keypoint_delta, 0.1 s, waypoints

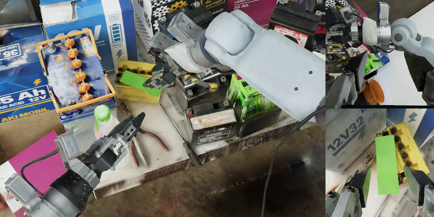R -30 978 638, -53 81 23, 42 2 91, 46. L -51 786 423, 59 -1 80, 45 -83 -34, 49. Camera 1108, 0 87 49, 100 0 0

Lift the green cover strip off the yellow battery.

R500513500500503498504501506 L500500500497504502501497499
